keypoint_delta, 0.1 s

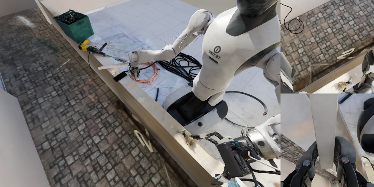R -45 1002 857, 3 100 -10, 97 0 23, 26. L 193 447 37, -79 59 -17, -21 -1 98, 120. Camera 1092, 0 84 54, 100 0 0

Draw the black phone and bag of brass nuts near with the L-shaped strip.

R493500499524499503474499489
